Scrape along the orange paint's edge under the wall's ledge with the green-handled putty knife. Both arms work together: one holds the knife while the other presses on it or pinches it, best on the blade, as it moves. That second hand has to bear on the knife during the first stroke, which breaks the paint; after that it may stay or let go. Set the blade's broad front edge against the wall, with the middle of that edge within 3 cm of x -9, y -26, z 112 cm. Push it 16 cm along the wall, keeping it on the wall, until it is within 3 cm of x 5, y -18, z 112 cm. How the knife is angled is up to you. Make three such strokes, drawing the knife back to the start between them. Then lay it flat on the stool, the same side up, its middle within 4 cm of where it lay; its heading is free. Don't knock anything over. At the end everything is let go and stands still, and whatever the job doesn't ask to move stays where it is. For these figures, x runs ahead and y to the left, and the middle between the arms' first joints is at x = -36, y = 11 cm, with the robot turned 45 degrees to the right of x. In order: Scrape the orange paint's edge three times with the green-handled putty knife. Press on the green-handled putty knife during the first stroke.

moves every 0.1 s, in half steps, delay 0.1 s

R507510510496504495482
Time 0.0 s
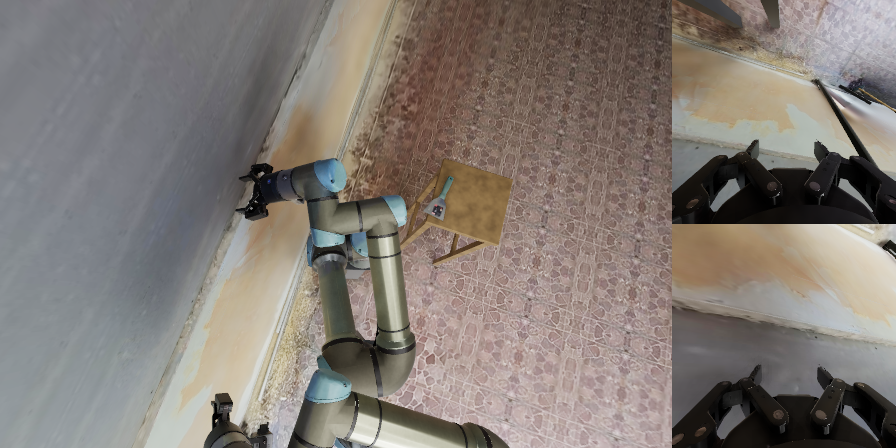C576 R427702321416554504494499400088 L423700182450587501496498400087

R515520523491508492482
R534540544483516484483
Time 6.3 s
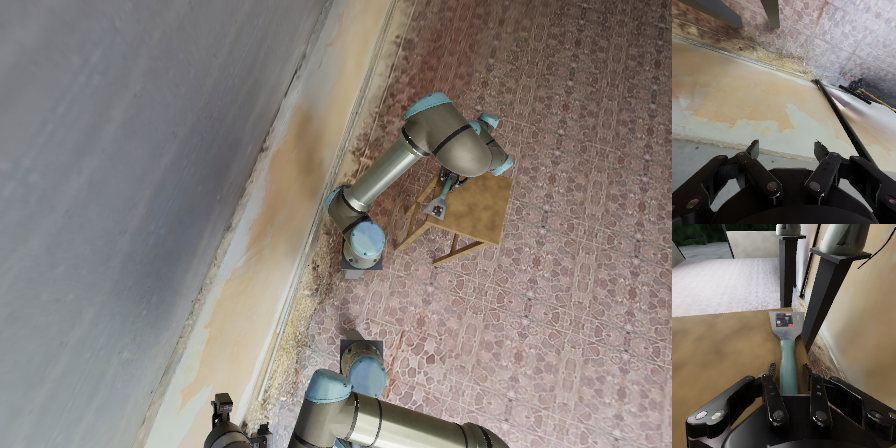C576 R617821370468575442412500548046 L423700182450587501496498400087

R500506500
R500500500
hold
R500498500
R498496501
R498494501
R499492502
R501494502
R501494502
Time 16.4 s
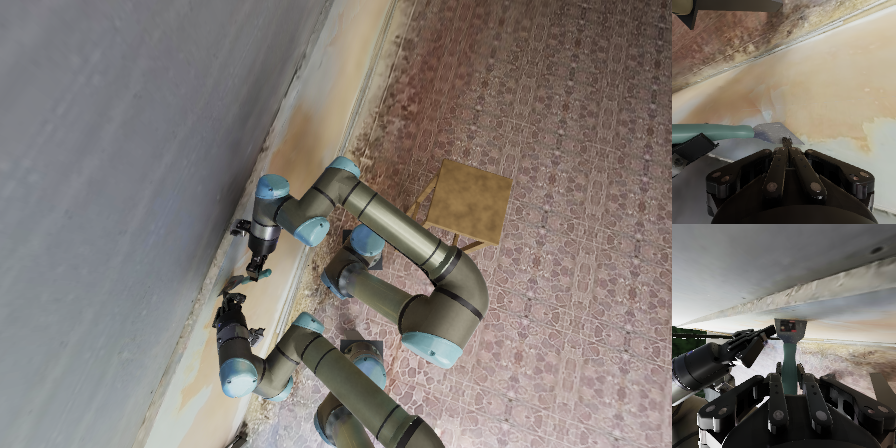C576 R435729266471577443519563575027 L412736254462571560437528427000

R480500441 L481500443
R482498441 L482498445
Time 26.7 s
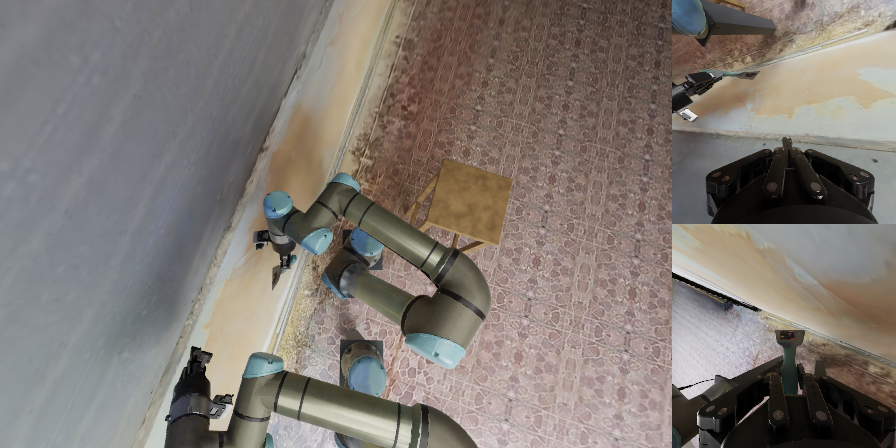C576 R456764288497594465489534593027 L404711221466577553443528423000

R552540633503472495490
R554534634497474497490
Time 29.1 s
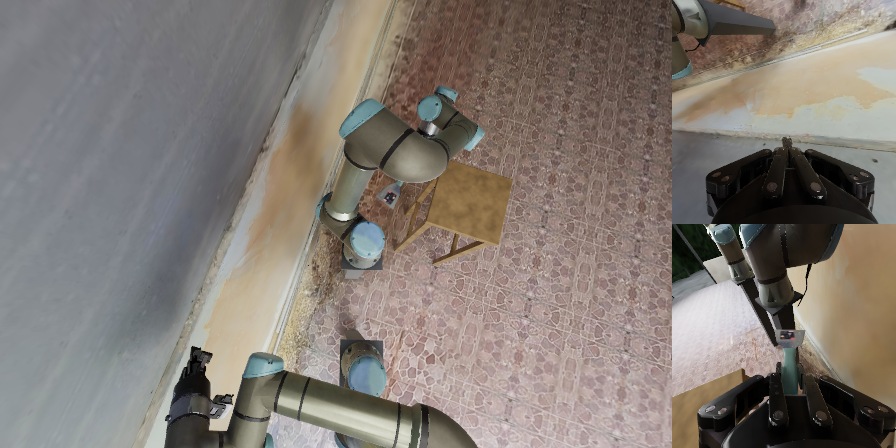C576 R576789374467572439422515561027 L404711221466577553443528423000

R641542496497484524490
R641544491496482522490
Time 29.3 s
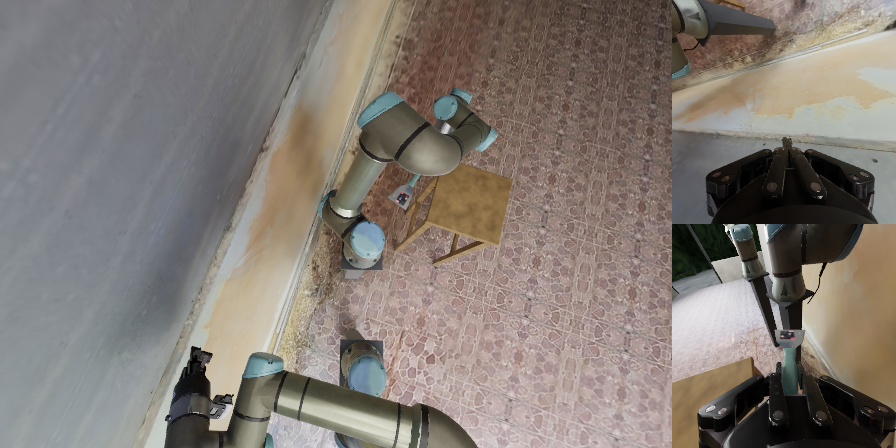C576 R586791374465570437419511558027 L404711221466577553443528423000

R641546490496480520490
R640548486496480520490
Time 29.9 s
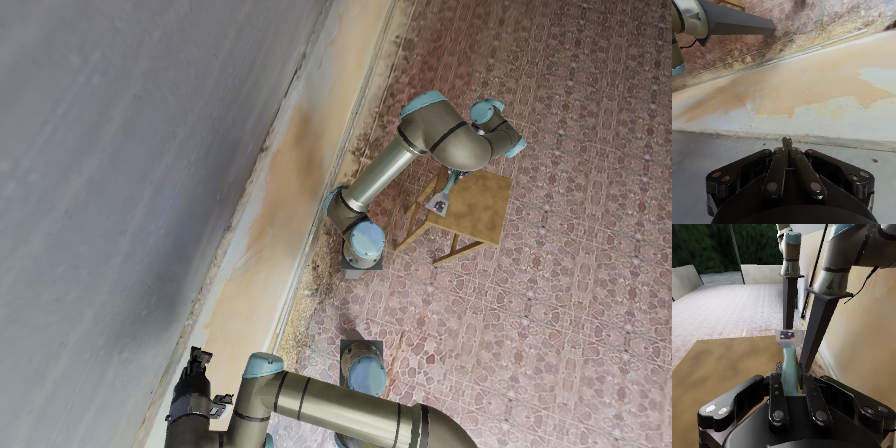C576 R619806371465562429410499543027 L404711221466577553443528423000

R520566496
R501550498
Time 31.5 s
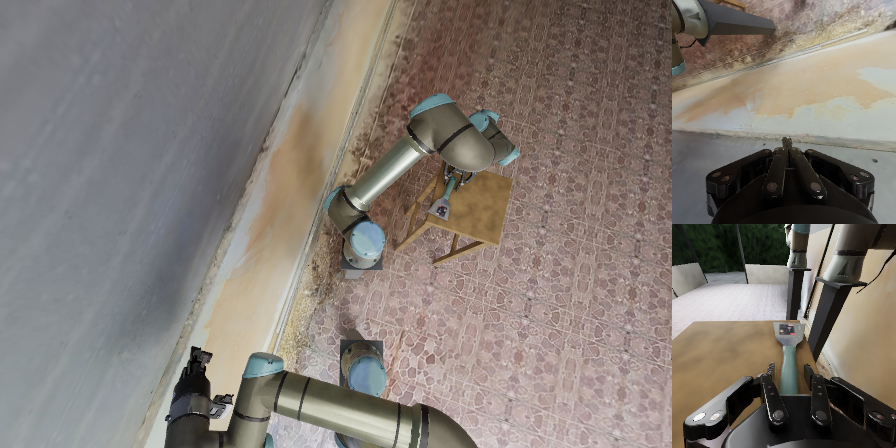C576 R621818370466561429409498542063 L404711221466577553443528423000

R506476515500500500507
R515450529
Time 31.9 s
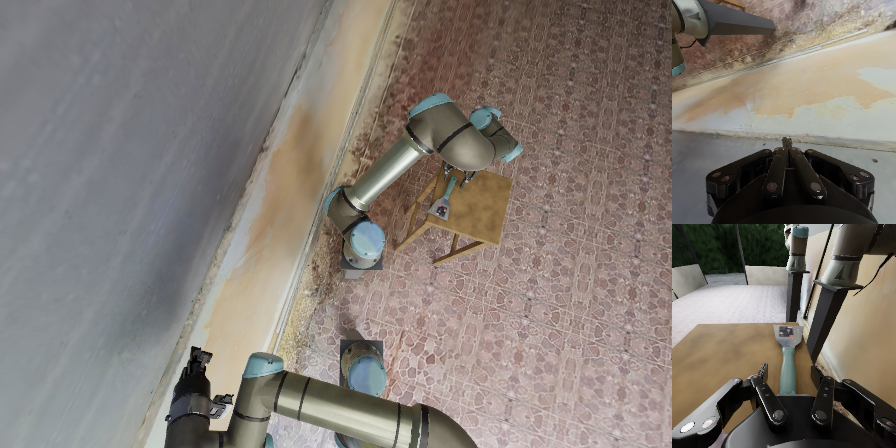C576 R623811374465561428409498542070 L404711221466577553443528423000

R521420544
R519436536
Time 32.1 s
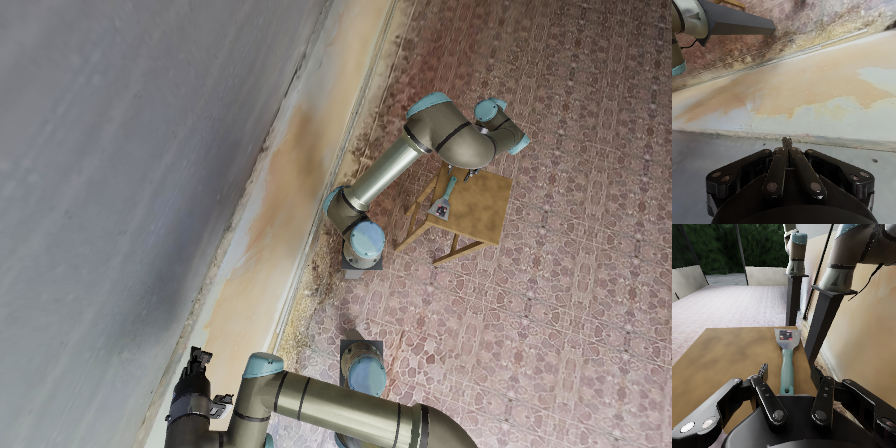C576 R625804378465561428409498542070 L404711221466577553443528423000

R512450528
R506474515
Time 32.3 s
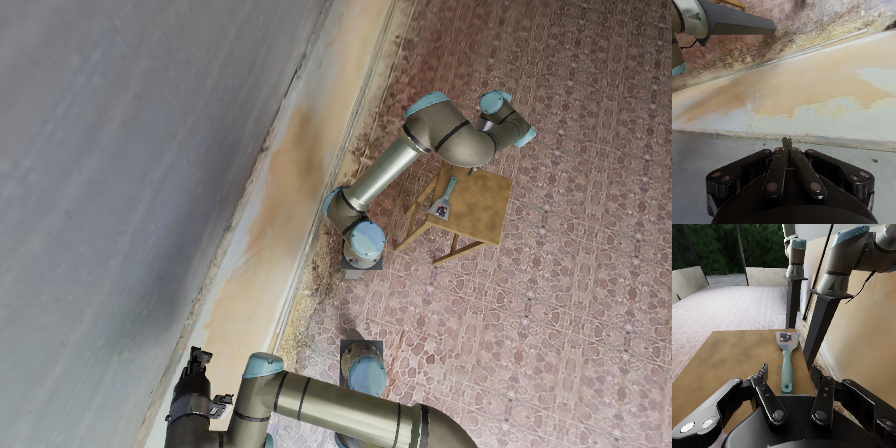C576 R627799380465561428409498542070 L404711221466577553443528423000

R502488508
hold
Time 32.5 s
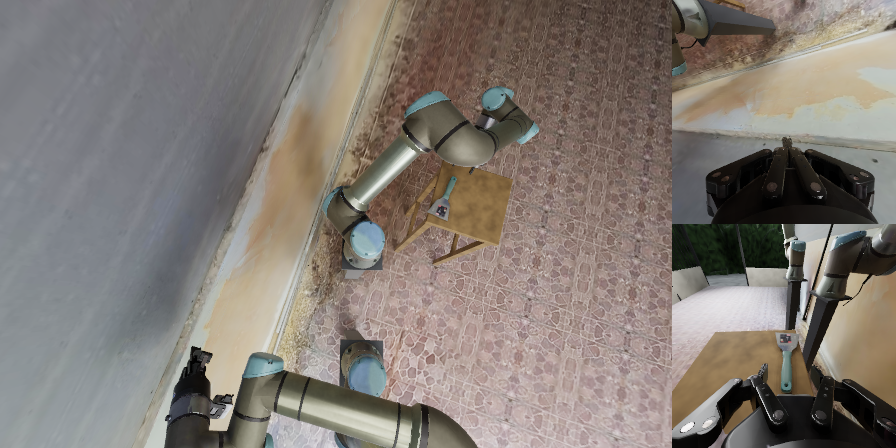C576 R627798381465561428409498542070 L404711221466577553443528423000

hold
hold
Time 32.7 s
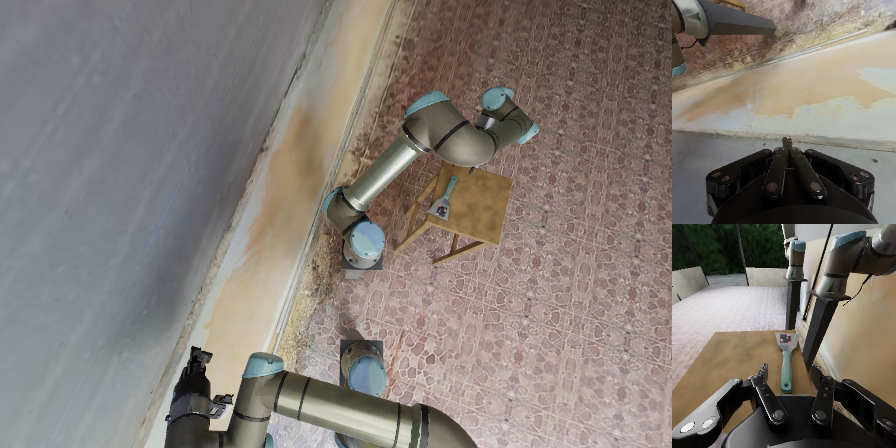C576 R627798381465561428409498542070 L404711221466577553443528423000

hold
hold
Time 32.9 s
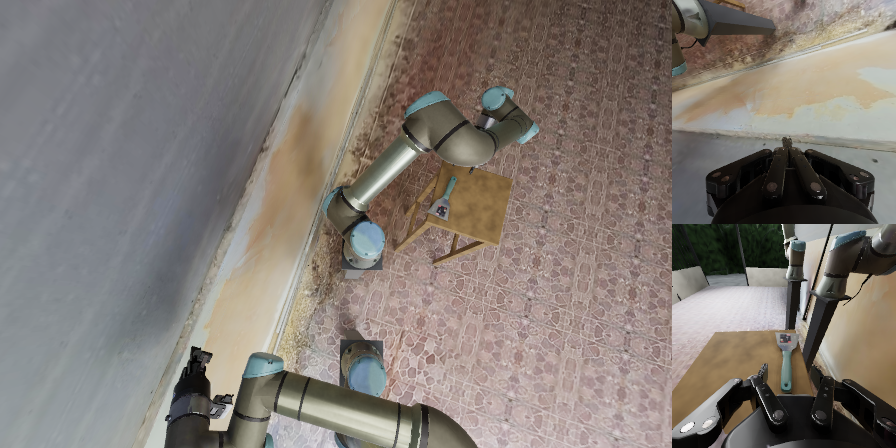C576 R627798381465561429409498542070 L404711221466577553443528423000

hold
hold
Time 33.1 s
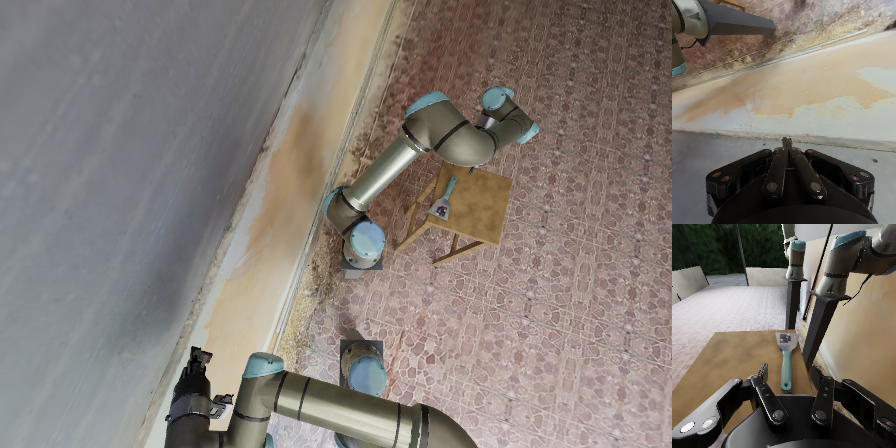C576 R627798381465561429409498542070 L404711221466577553443528423000

hold
hold
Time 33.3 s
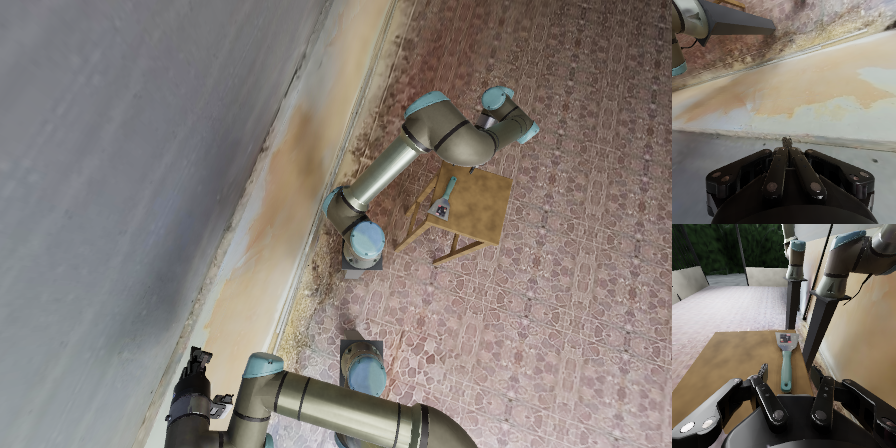C576 R627798381466561429409498542070 L404711221466577553443528423000

hold
hold
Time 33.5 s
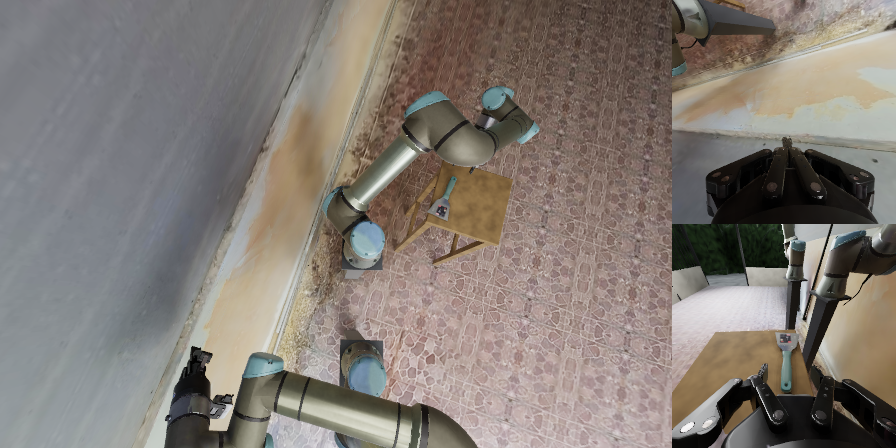C576 R627798381466561429409498542070 L404711221466577553443528423000

hold
hold
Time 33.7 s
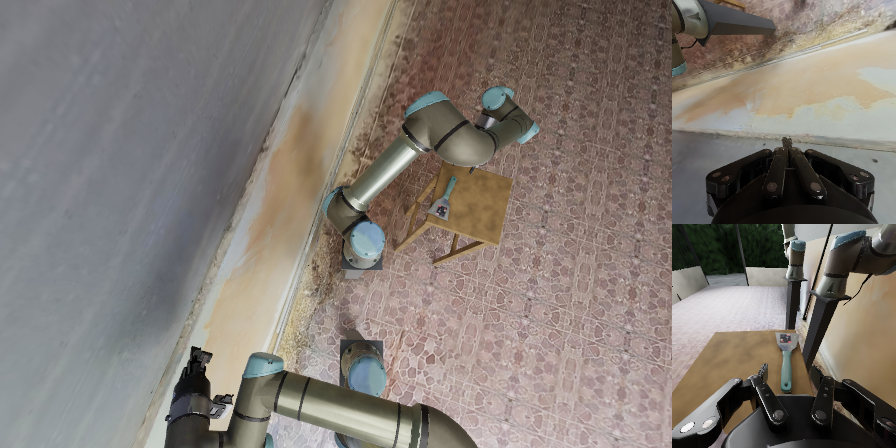C576 R627798381466561429409498542070 L404711221466577553443528423000

done
